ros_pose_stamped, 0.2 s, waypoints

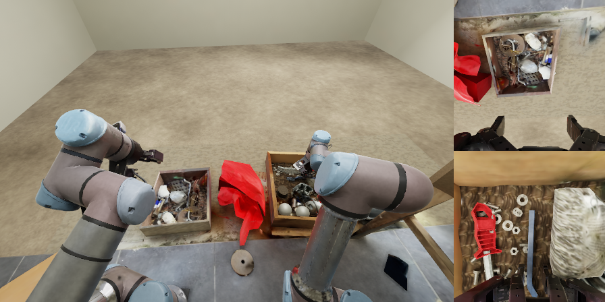R 619 -340 23, 0 1 -100, -100 7 0, 28. L 375 370 423, 48 1 -88, -3 100 0, 87. Camera -47 60 922, 69 4 -72, 4 -100 -2
right_pose: {position: {x: 0.6191, y: -0.3395, z: 0.0233}, orientation: {x: -0.682, y: 0.731, z: 0.004, w: 0.002}}
right_gripper: {position: 0.0275}
left_pose: {position: {x: 0.3753, y: 0.3702, z: 0.4225}, orientation: {x: -0.015, y: 0.969, z: 0.003, w: 0.248}}
left_gripper: {position: 0.0872}

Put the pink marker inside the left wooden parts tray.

right_pose: {position: {x: 0.6152, y: -0.3592, z: 0.1016}, orientation: {x: -0.677, y: 0.736, z: 0.001, w: -0.001}}
right_gripper: {position: 0.0441}
